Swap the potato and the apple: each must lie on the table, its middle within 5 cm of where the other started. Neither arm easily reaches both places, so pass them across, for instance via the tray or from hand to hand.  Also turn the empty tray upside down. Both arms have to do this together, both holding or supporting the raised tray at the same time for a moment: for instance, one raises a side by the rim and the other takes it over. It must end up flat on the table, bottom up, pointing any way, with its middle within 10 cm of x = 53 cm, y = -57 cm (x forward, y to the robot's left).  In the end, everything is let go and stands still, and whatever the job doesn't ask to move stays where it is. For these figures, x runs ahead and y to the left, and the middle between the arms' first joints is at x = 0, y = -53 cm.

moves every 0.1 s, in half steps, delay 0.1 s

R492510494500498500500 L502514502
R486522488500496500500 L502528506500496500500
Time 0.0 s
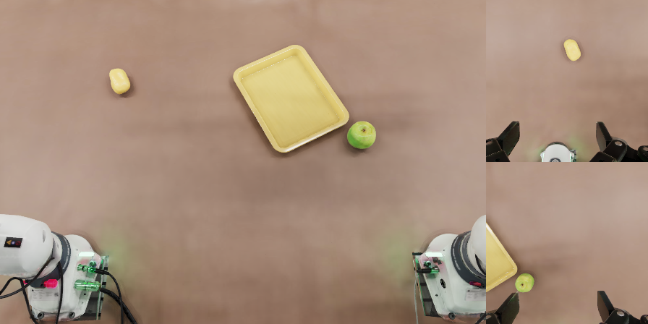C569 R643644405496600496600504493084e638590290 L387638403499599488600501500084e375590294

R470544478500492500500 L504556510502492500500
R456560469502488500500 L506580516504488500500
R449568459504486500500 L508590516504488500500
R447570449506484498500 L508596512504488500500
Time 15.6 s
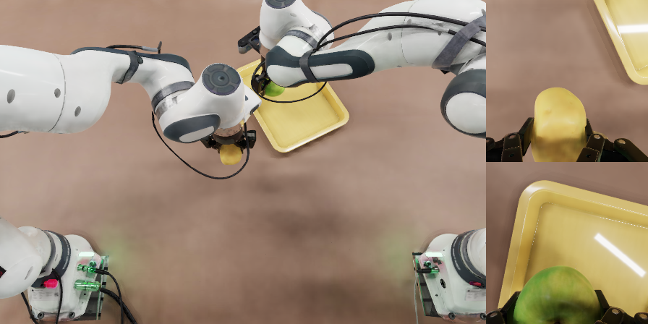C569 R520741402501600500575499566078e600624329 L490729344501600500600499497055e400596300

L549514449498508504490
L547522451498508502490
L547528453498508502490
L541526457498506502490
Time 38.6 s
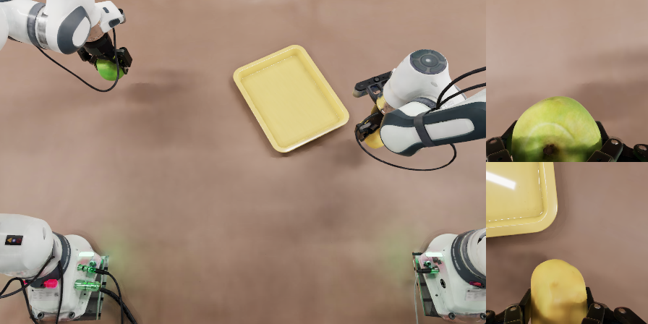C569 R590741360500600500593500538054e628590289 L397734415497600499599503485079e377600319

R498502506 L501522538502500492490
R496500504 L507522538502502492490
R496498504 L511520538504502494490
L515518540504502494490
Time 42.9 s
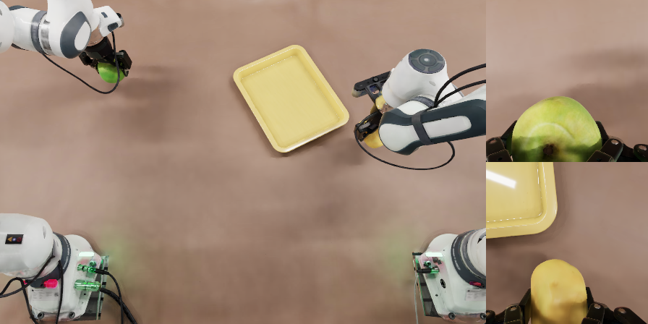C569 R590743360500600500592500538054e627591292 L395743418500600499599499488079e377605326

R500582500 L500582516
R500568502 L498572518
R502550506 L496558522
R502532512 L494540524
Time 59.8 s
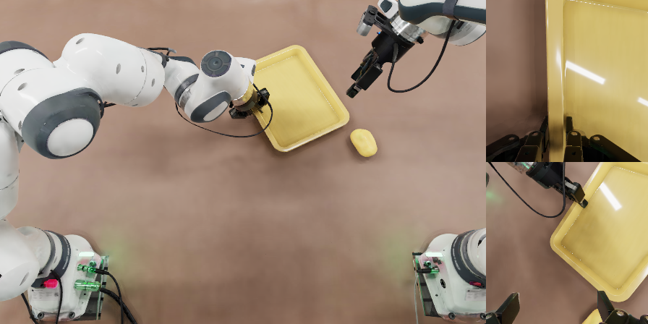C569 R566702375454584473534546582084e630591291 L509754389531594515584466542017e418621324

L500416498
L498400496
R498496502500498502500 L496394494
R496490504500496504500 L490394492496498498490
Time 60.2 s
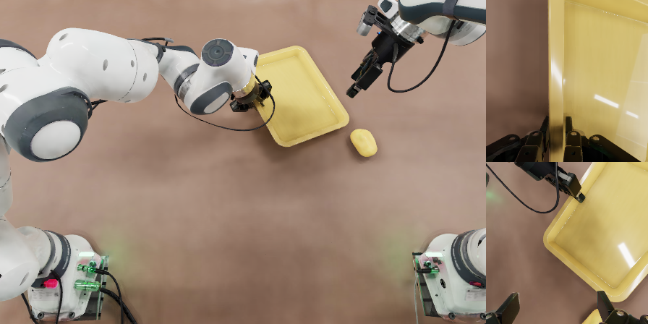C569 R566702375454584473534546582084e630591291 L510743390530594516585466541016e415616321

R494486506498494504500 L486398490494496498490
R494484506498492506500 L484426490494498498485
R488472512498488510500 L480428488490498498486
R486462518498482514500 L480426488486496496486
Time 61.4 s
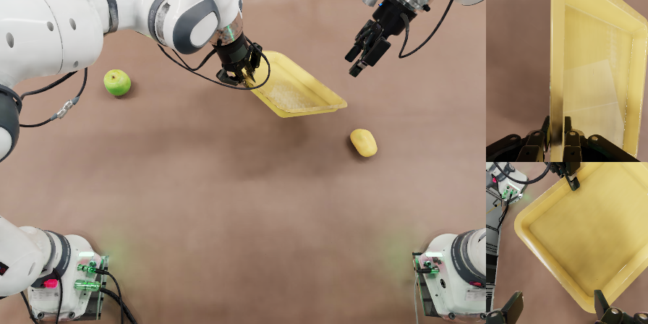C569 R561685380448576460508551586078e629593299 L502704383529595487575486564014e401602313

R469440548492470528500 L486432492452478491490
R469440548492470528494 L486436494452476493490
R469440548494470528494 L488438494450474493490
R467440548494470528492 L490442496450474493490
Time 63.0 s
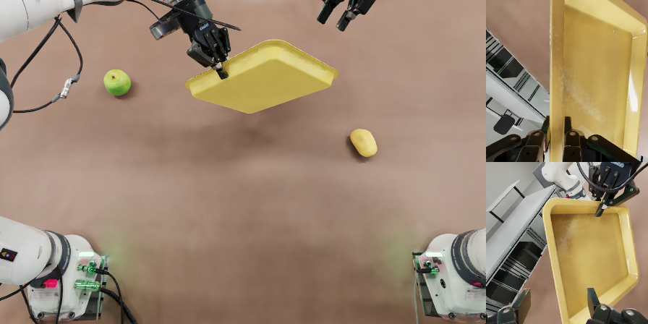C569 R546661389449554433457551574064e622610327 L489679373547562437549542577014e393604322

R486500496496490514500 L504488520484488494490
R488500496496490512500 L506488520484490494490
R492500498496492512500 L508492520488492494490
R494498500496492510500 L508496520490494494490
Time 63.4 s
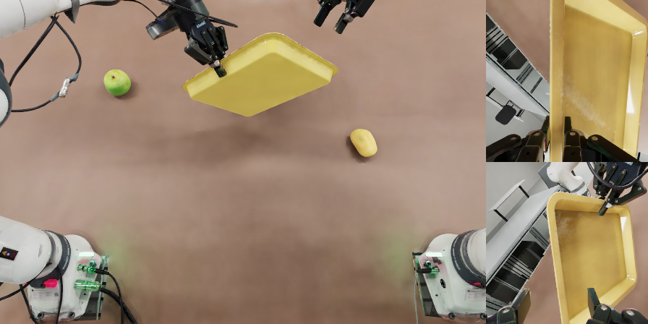C569 R544662388449553432453550573064e621611327 L488676372549558435547546576014e392604322

R496498502496494510500 L510500522492494496490
R496498504496494508500 L510500522494494496490
R496498504496494508500 L512502522494494494490
R496498504496494508500 L512502522494494494490
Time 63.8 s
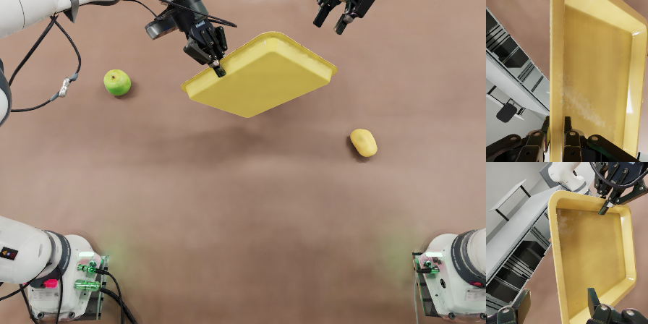C569 R544661387449552431452550573064e621611327 L488676372549557434546547575014e392605322

R496500506496496508500 L510502520494494496490
R498502506498498506500 L508502516
R498502504 L506500508
L504498502
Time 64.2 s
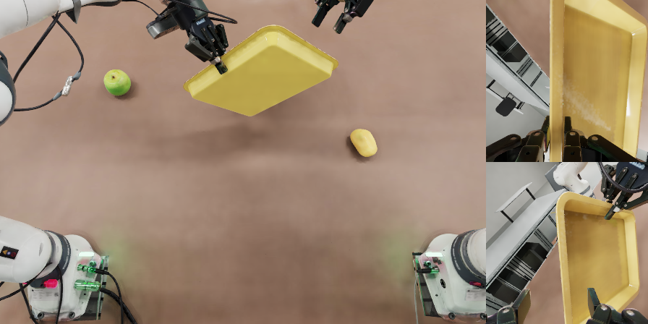C569 R543662388449549429449549571064e621613329 L489676375552554434545548575014e392606324

R500496498 L502496496
R500494496 L500496494
R500496496 L498498496
R500498496 L496500496
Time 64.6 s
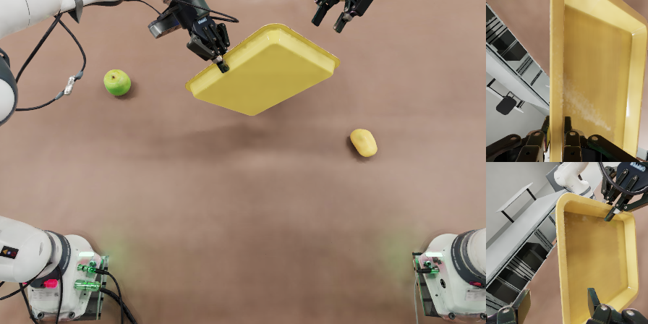C569 R543662388449549429449549571064e621614330 L490676375552554434545548575014e392607325

R500500496 L496500498
L496500498
L496500498
L496500498
L496500498
L496500498
L496500498
L496500498
L496500498
L496500498
L496500496
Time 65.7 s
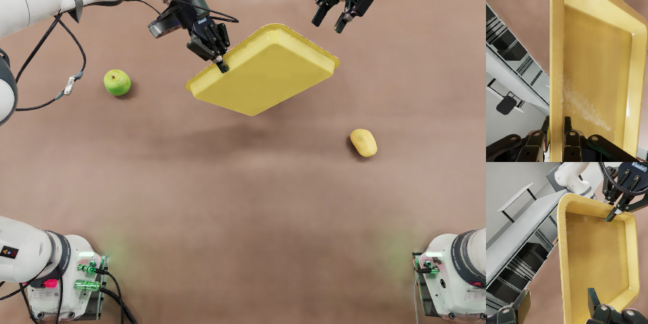C569 R543661388449549429449549571064e621614330 L490676375552554434545548575014e392607325

L496500496
L496500496
L496502498
hold
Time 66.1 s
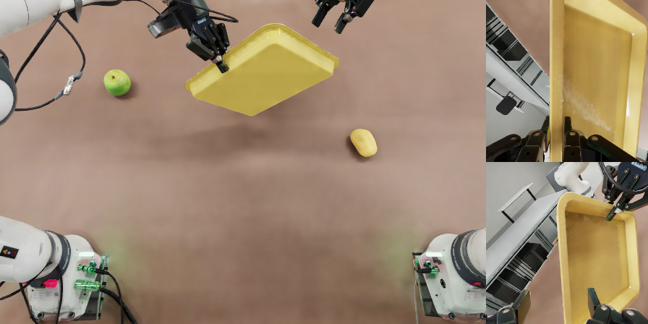C569 R543661388449549429449549571064e621613329 L490676375552554434545548575014e392607325

hold
hold
hold
hold
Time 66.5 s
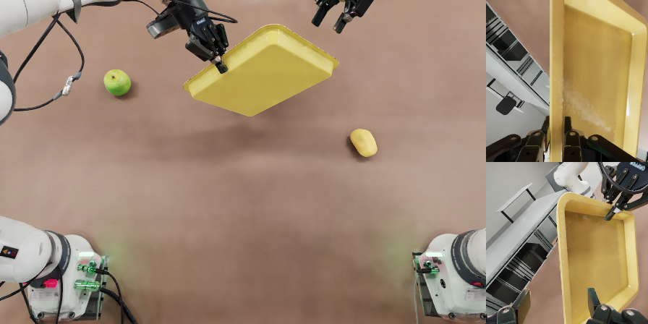C569 R543661388449549429449549571064e621613329 L489676375552554434545548575014e392606325

hold
R498502500
R496502500502498498500
R490506498504494498500
R484510496506492496500
R478514496508490496500
R476518496510488496500
R474528486510488496500
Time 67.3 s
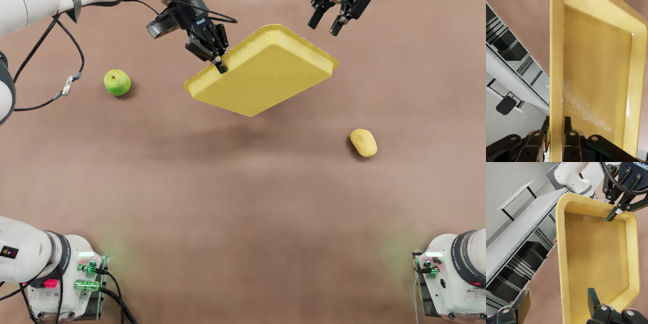C569 R541662386450550429448549570064e619613329 L489676375552554434545548575014e392606325

R470536476510490496500
R470544466508492498500
R471550454506494500500
R481542456504494500500
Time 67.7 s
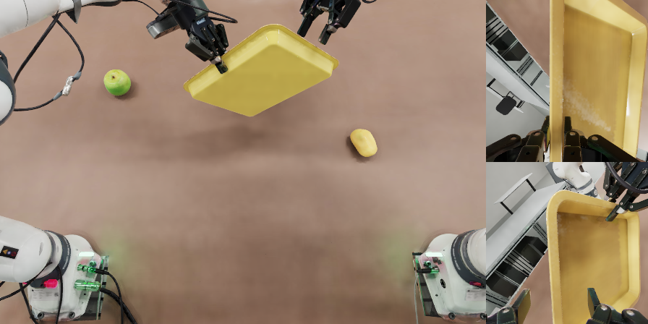C569 R535666383453553429447548570064e617613328 L489676375552554434545548575014e392606325

R491532462504494500500
R502520476504496500500
R508512488506496502500
R510508494506496502500
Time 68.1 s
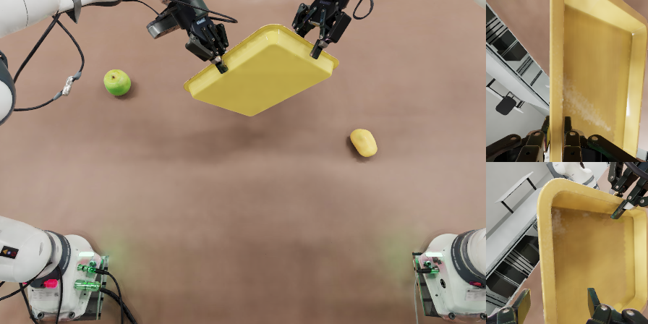C569 R532670378454553429447548570064e616611325 L489676375552554434545548575014e392606325

R510506498506496502500
R508506500504496502460
R508506500504496502460
R508504500504496500460
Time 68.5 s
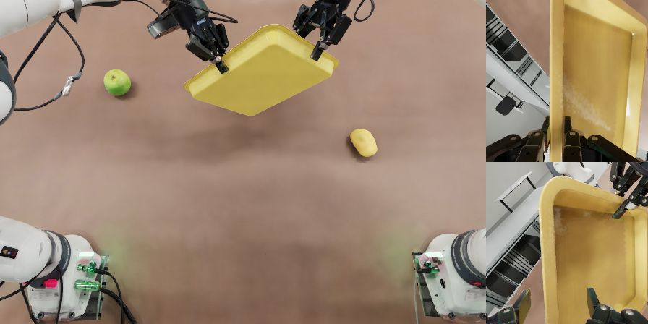C569 R532671377454553429447547570056e616610324 L489676375552554434545548575014e392606325

R506502500502498500460
R504500500502498500465
R500498500500500500478
R498500502500500500486 L504498494
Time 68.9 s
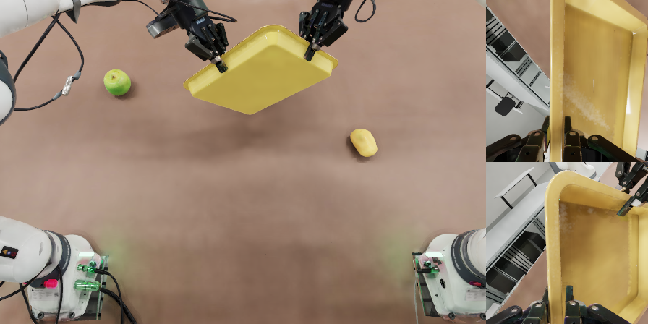C569 R533671377455554429445546570015e616610324 L489676375552555435545547576014e392606325

R498500504500500500486 L504498494
R498500504500500500486 L504498494
L504498494
L504498494
L504498494
R498500504 L504498496
R498500504 L502498496
R498500504 L502498496
R498500504 L502498496
R498500504 L502498496
R498500504 L502498496
R498500504 L502498496
R496500504
R496500504
R496500504
R496500504
R496500504 L500498498500500500540
R496500504 L500498498500500500540
R496500504 L500498498500500500540
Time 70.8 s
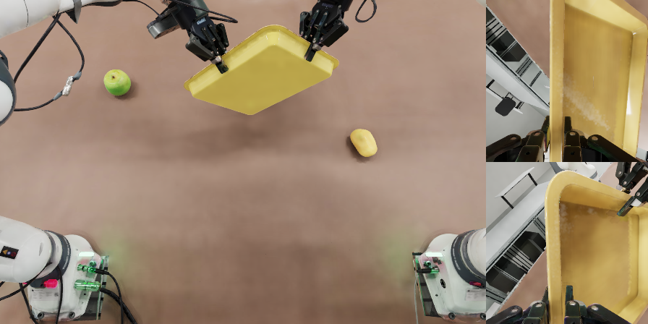C569 R533671377455554429445546570015e617610324 L490676375552555434545548575019e392606324

L498498502500500500534
L492500510500498500522
R502496496 L490502514502498500510
R502494494 L490502514
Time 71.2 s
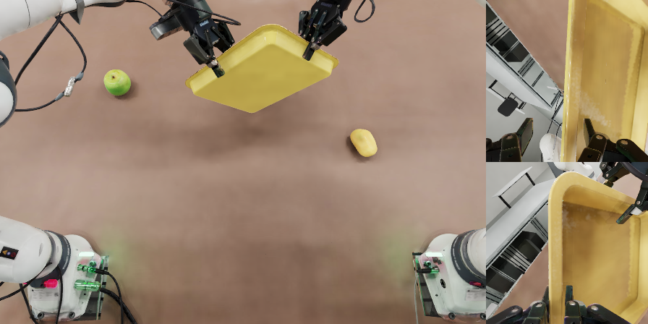C569 R533672378455555430446545571014e616610324 L491676373551554433546548575058e392606324

R502494494 L490502512
R502494494 L492504510
R502496494 L496504504
R502496496
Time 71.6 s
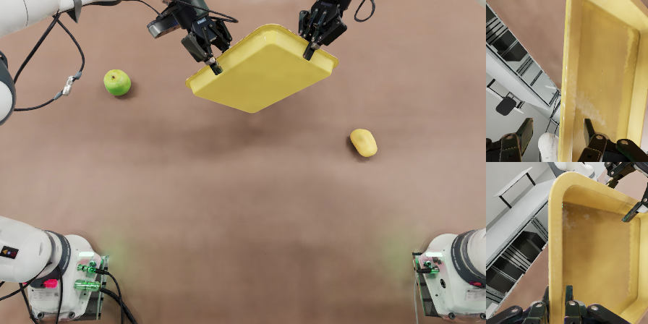C569 R533671378455555429445546570014e616610324 L490676375552554434545548575058e392606324

hold
hold
hold
hold
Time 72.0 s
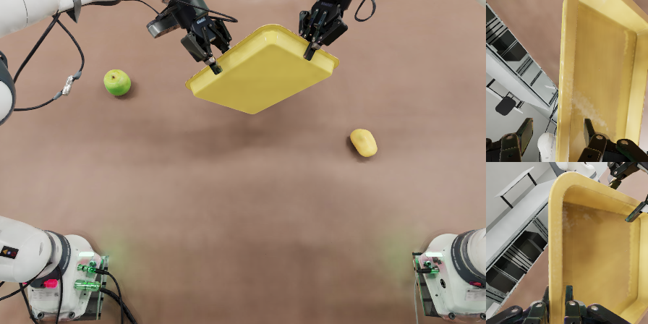C569 R533671377455554429445546570014e616610324 L489676375552554434545548575058e392606325

L496498504
L492492510
L476478528
L461464547
L441456553
L427454555
L431464547
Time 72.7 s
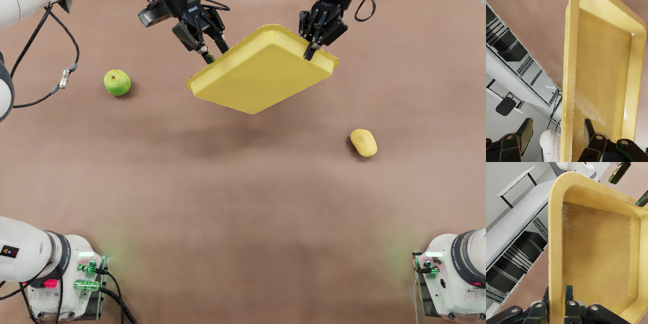C569 R533671377455554429445546570014e616610324 L484670380552555435546547576058e390606325

R498502502498502500490 L426472529
R498502502496504500490 L420476515
R498502504496506500490 L412476503
R498500504496504500490 L430482499
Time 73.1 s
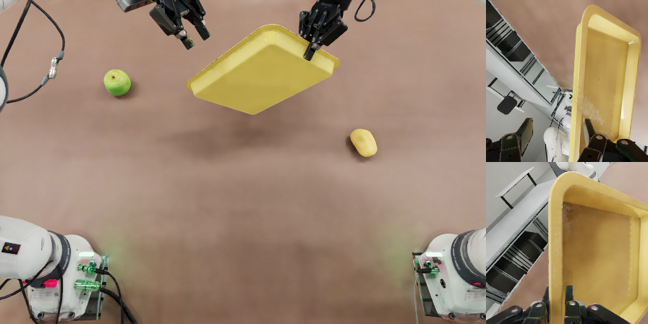C569 R533671377455554429446547570014e616610324 L473664384553554434545547575058e387606326

R494502508492510502490 L424480491500502500526
R490504512486516502490 L420482481502502502526
R488504514482520502490 L408482475500502502526
R488506514484518504490 L422488477502500502514
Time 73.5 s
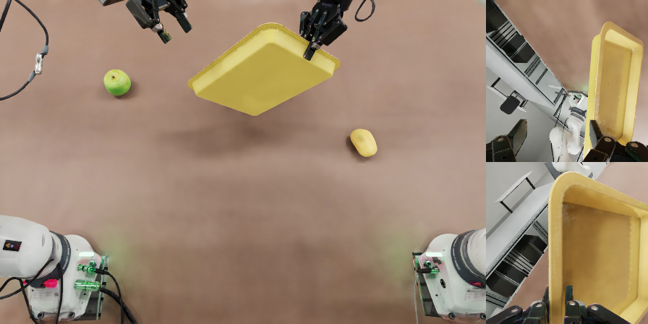C569 R533672378453552429449550570014e617611325 L463660385552554434546548575076e384604324

R488506514482520504490 L418486475
R486504516480524504490 L414484473
R484504518478528502490 L406482471
R486504514482524502490 L424488475
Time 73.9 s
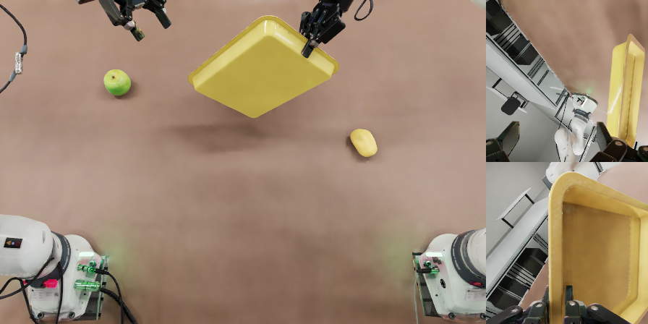C569 R532673381447546428455556569014e617613327 L452657383552554434546547575084e380601320

R486506516478530502490 L428490477
R482504520472536502490 L432490477
R480506526466542500490 L448496479
R484508528464544500490 L464500483
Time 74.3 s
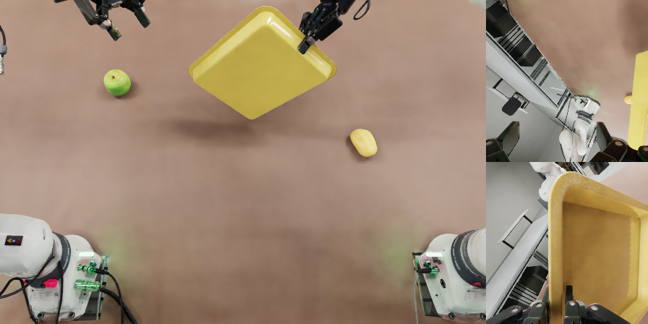C569 R530673384438538431464565567014e619613329 L442654381552554434545547575084e378599316

R484512530462544501490 L480504486
R484514530462546501490 L488508486
R484518530462546499490 L490508488
R484520528462546499490 L490508488
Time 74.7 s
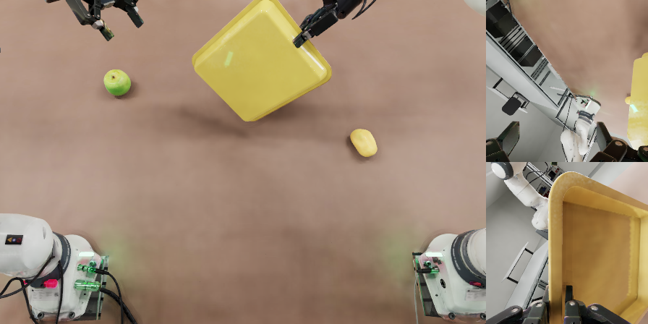C569 R528675389425526439477577560014e620613329 L439653380553554434545547576084e377598315

R486522526462546499490 L492506490
R488520526462546499490 L494502494
R490522524462546497490 L496500498
R492522524462546497490
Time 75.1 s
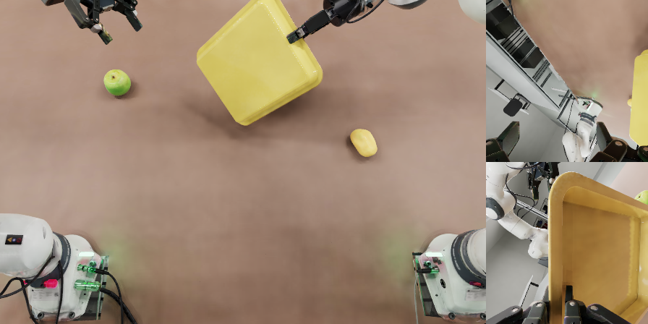C569 R525679395414515451489587547014e621613329 L438654379552554434546548575084e377597314

R494524522462546497490
R494524520462546497490 L502502504
R494526518462546497490 L502502504
R496526516464544494490 L502502504
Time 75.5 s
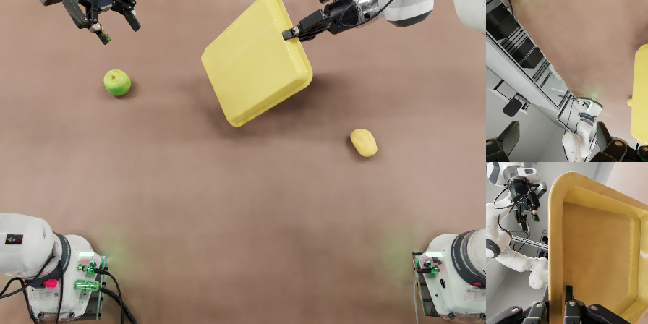C569 R523683401406508467497595531014e621613329 L438654379552555434546547575084e377597314

R500520506472534494490 L502502504
R502516504476530494490 L502502504
R504510504478528496490 L502502504
R504510504480528496490
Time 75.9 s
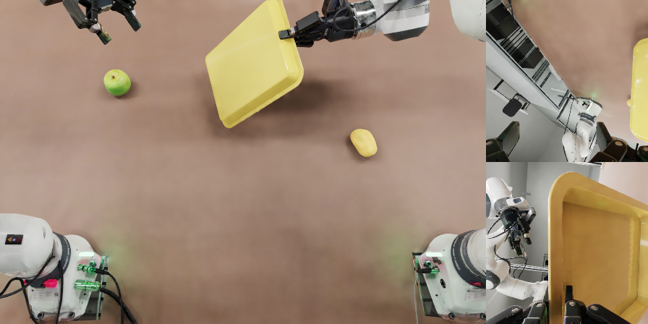C569 R521687405402505481502599517014e621611327 L438654379552555434546547575084e377597314

R504510502482526496490
R504512500482524494490
R504510500482524494490
R504510500482524494490
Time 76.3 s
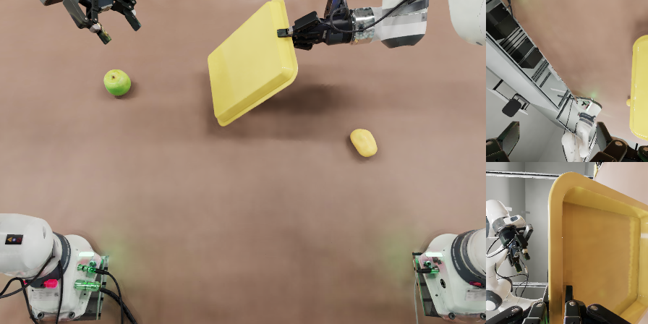C569 R520689407401504491503600507014e621611327 L438654379552555435545547576084e377597314

R506506496486518496490
R508504490490514496490
R508502488494510496490
R508500488496510494490
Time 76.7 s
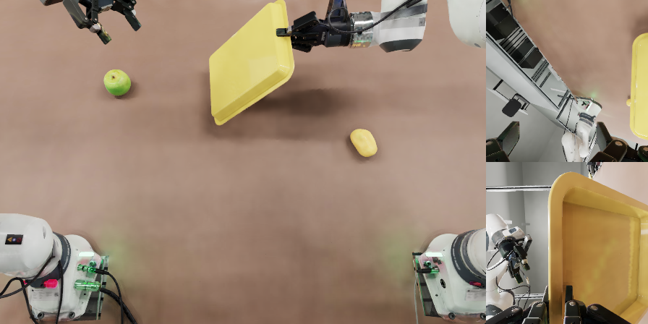C569 R520690409400503496503600501014e621610326 L438654379552555435545547576084e377597314

R508500488498508494490
R508498486498508494490
R508498486498506496490
R506500486
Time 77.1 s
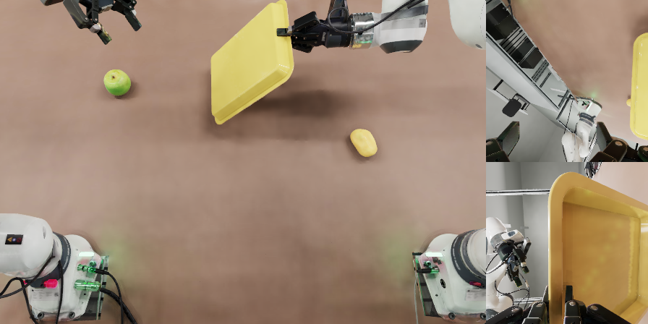C569 R520690408400505499505600500014e621609324 L438654379552555434546547576084e377597314

R504502492
R502504498
R500504504
R500504506
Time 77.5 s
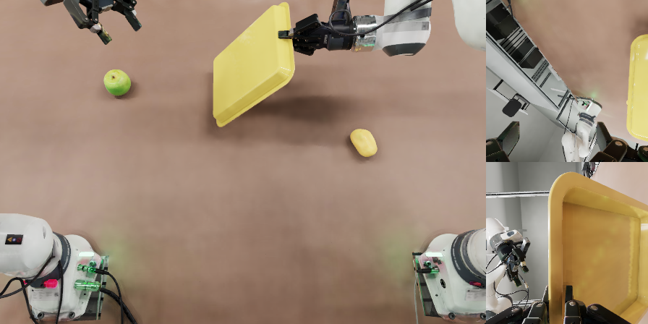C569 R521689406400506500506600499014e621607322 L438654379552555434545547575084e377597314

R498504506
R498504506
R498504506
R498502506
R498502504
R496502504
R496502504
R496502504
R498500504
hold
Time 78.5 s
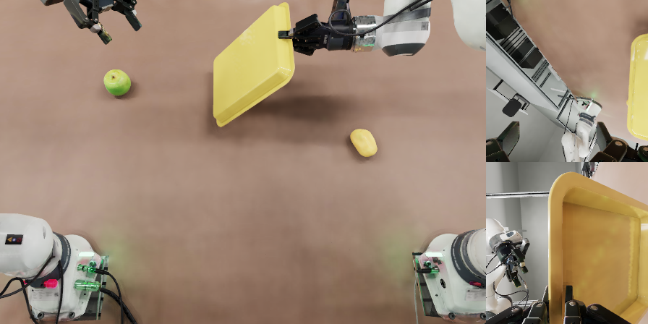C569 R521690407400506501506600499014e621607322 L438654379552555434546547576084e377597314

hold
hold
hold
hold
hold
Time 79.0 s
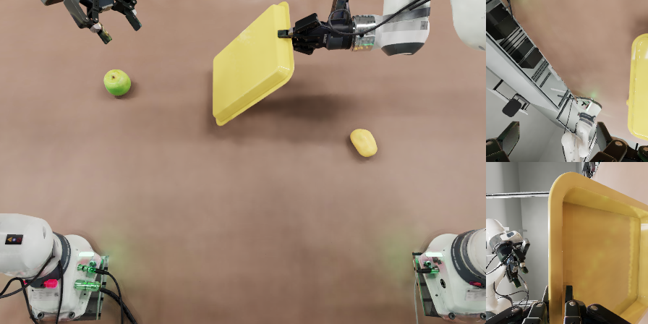C569 R521690407400506500506600499014e621607323 L438654379552555434546547576084e377597314

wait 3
R498506498
R496510498
R492522498504500498490
R488532500
R484538502504500496490
R482540504504502496490
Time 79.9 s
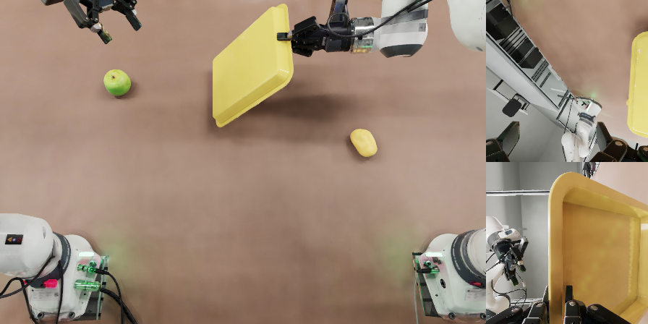C569 R520692406400506500506600501014e621608324 L438654379552555434546547576084e377597314

R484530508
R488522510
R492508512
R494498512
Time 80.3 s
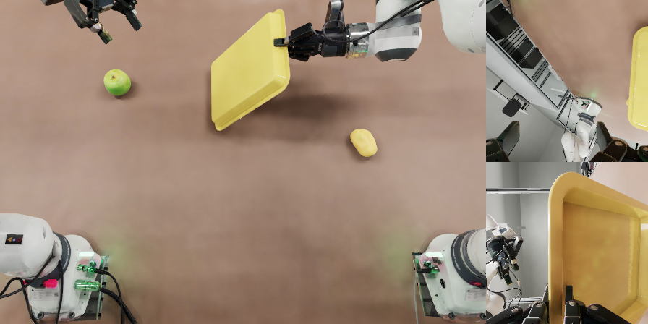C569 R519696406400506499506600502014e620610326 L438654379552555434546547576084e377597314

R498496510498502496518
R502494508494502496518
R524510506494502496523
R544528503494502494514
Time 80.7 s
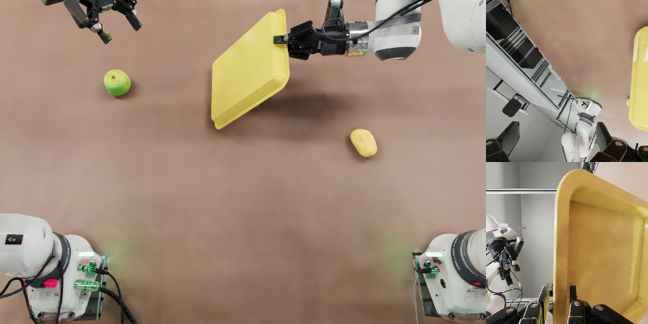C569 R519696407400506500506600503027e620610326 L438654379552555434546547576084e377597314

R564548501494500492509
R576566495494500490505
R562558489496498492500
R560566487498496488505
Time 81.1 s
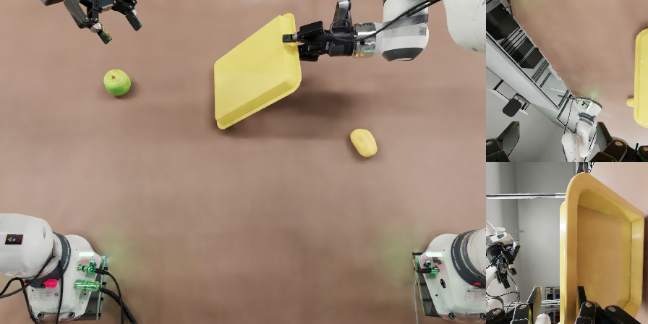C569 R526700409400508502508600501041e621611327 L438654379552555434546547575084e377597314

R558572483498496486500
R546558483498494486500
R548568483500496484505
R550578483500496482505
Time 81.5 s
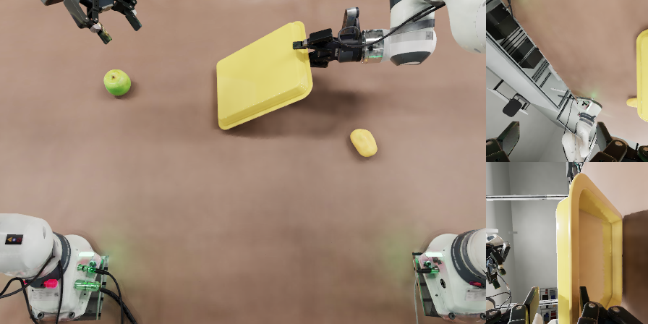C569 R533709409401512502512599500046e622613329 L438654379552555434546547575084e377597314

R542566485500496484500
R542578485500496480500
R540588487500496476500
R532574488500496478500
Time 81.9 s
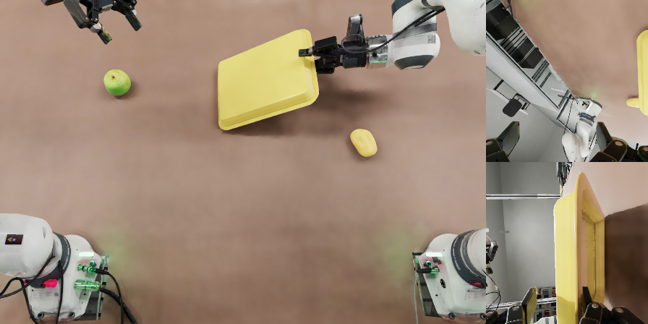C569 R538717409402518501518598500051e623615331 L438654379552555434546547575084e377597314

R530582490500498474509
R530592490500496472509
R524578492500496474508
R520584492500496472504
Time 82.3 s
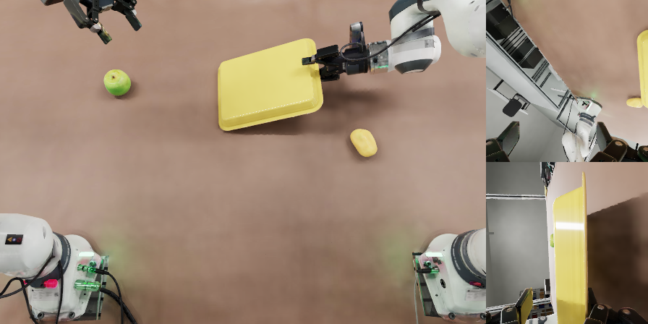C569 R542728408404527502527596499060e622617333 L438654379552555434546547575084e377597314

R518590494500496470500
R516590494500496468506
R512586496500496470500
R510576496500496472500
